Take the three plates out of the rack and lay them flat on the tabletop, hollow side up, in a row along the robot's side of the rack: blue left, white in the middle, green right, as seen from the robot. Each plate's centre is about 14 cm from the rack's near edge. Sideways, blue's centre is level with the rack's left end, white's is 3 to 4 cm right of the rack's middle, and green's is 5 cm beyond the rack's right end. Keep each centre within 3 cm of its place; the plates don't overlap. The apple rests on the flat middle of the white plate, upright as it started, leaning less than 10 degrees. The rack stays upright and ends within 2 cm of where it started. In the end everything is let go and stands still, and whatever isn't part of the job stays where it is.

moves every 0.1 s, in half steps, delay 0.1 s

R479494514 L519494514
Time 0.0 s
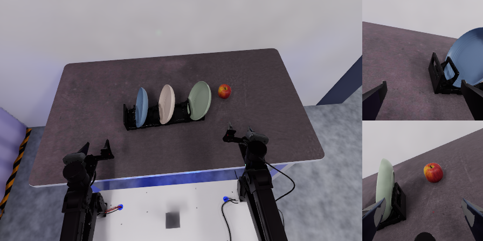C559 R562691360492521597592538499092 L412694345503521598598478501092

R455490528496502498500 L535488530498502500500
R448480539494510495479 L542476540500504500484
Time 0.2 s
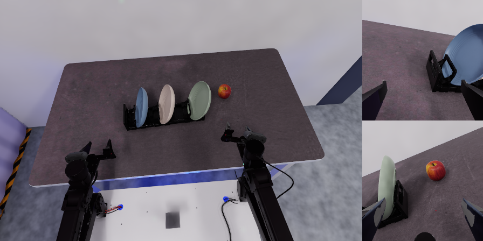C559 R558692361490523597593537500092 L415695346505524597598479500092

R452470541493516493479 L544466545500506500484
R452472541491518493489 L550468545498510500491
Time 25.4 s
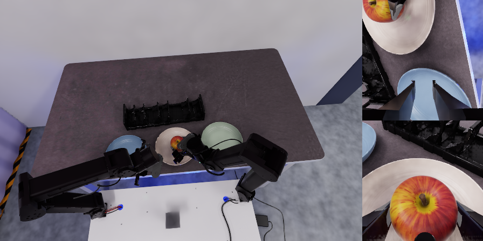C559 R493723355438552559569499573070 L463701327507588546481547414023

R500498502500500500520
hold
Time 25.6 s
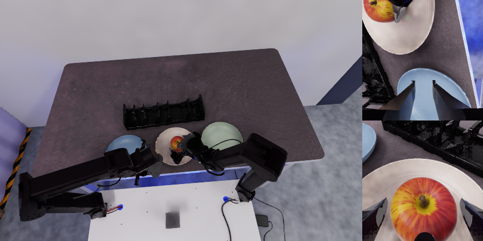C559 R493723355438551559569499573089 L463702327506588546481546414023

hold
hold
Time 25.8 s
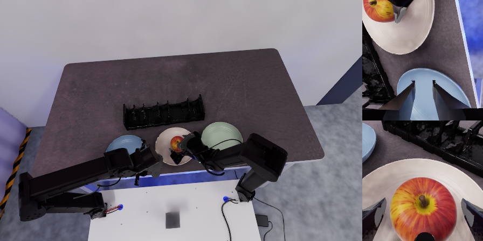C559 R493723355438551559569499573091 L463702327506589546481546414023

hold
R509490491
R520482480
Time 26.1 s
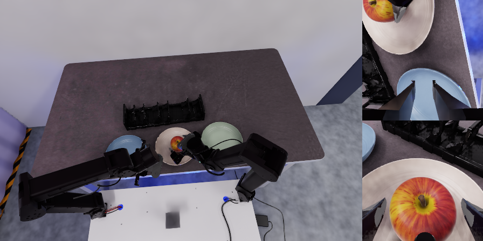C559 R494722355438551559569499573091 L463702327506589546481546414023

R536476465
R547474456
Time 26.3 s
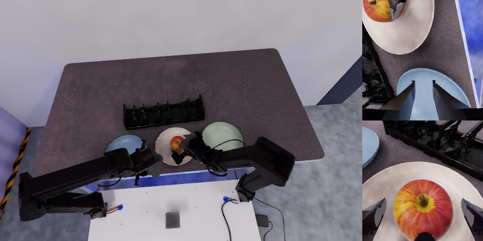C559 R495719353437550559568500573091 L463702327506589546481546414023

R540478464
R531478473
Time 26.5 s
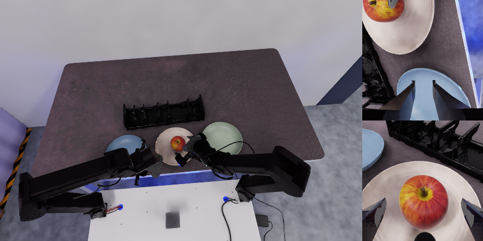C559 R499715350436549560568500573091 L463702327506589546481546414023

R522472480
R518470486
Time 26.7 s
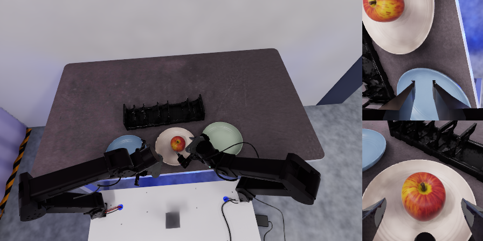C559 R502712347437550559568500573091 L463702327506589546481546413023

R511472491
R509480493
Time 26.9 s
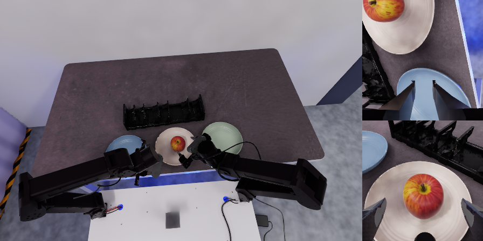C559 R503709346437551559568499573091 L463702327506589546481546413023

R507488495
R504488498
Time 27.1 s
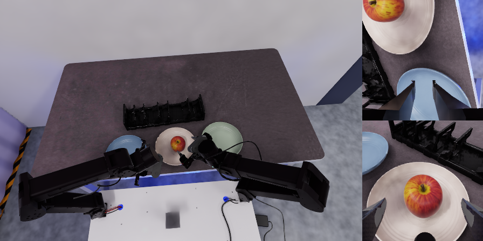C559 R504707345438551559568499573091 L463702327506589546481546413023

R500484500
R500480500
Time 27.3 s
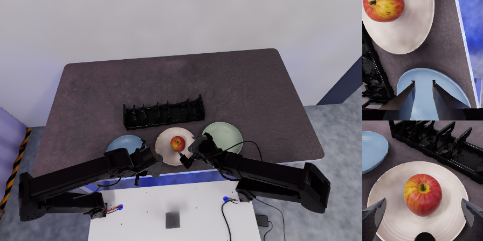C559 R504707345438552559568499573091 L463702327506589546481546413023

R500480500
R500482500
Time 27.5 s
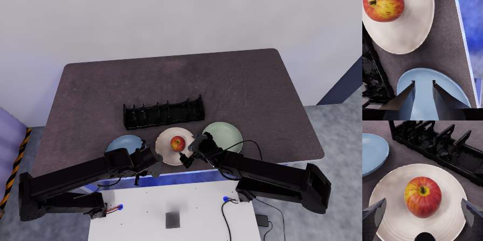C559 R504705345438551559568499573091 L463702327506589546481546413023

R500484500
R500492500
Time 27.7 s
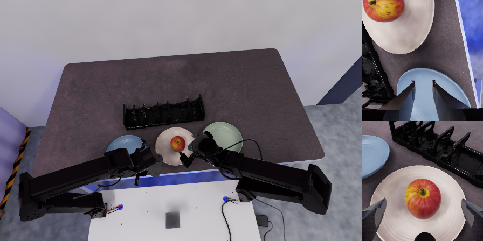C559 R504703345438552559568499573091 L463702327506589546481546413023

R500494502
R500496502
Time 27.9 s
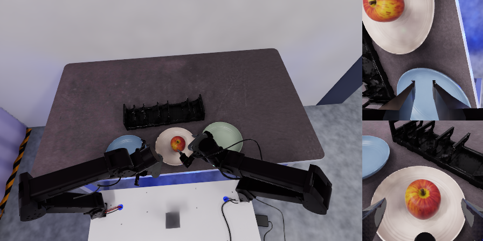C559 R504703345438552559568499573091 L463702327506589546481546413023

R500496502
R500496502
R500496500
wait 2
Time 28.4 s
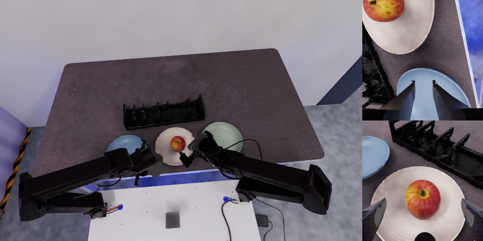C559 R504703345438552559569499573091 L463702327506589546481546413023

hold
hold
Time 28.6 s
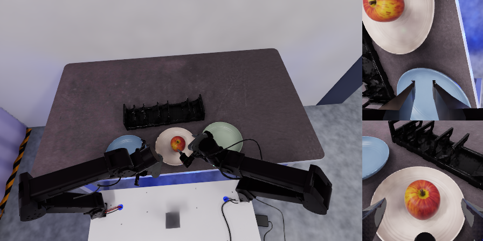C559 R504703345438551559569499573091 L463702327506589546481546413023

hold
hold
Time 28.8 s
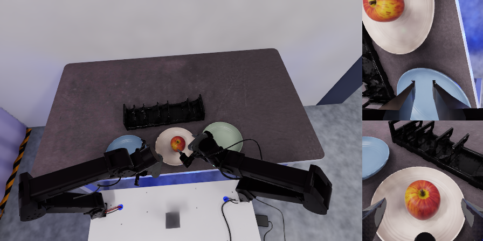C559 R504703345438551559569499573091 L463702327506589546481546413023

hold
hold
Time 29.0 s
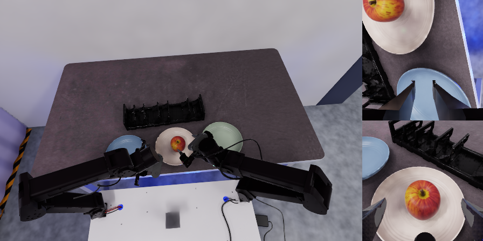C559 R504703345438551559569499573091 L463702327506589546481546413023

hold
hold
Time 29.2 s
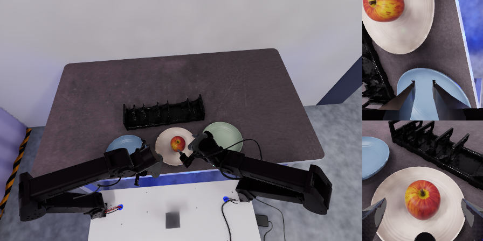C559 R504703345438551559569499573091 L463702327506589546481546413023

hold
hold
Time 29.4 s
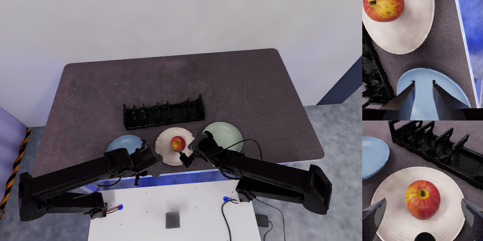C559 R504703345438551559569499573091 L463702327506589546481546413023

hold
hold
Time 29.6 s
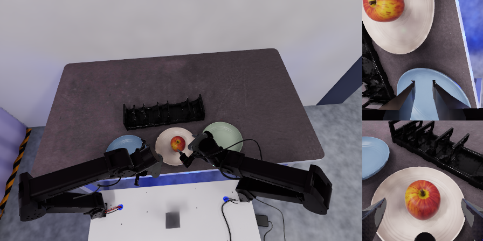C559 R504703345438551559569499573091 L463702327506589546481546413023

done
